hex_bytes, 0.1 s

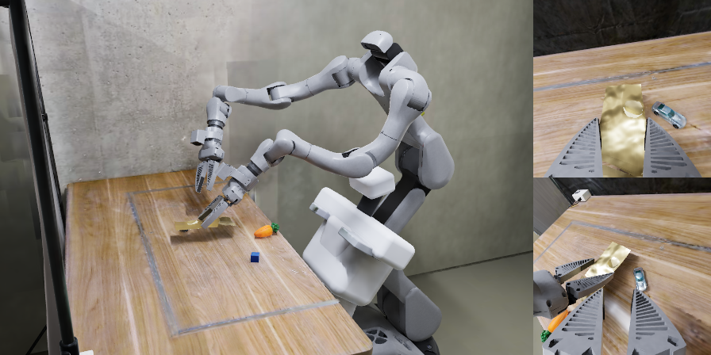R -232 694 1793, -13 75 -65, -77 34 54, 47. L -220 765 1655, -70 67 -26, -25 11 96, 77. Camera 834, 0 34 94, 100 0 0

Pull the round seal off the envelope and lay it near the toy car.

84E7D285E7FC8067FF98D83583F7927CE85291E639
